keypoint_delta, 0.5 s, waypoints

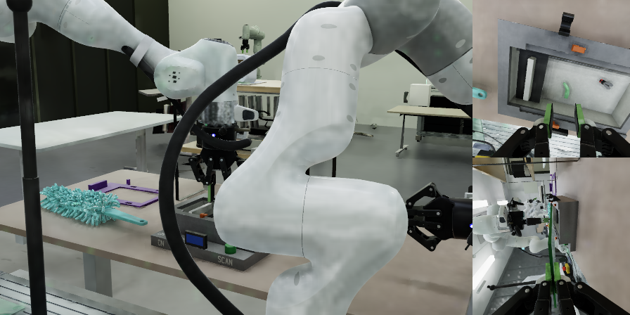R 300 330 968, -88 10 47, 9 100 -4, 5. L -39 348 1145, 0 100 -1, 96 0 -29, 34. Camera 458, 0 22 98, 100 0 0

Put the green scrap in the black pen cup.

R500500500501505500500495500 L506511493507500504497500502
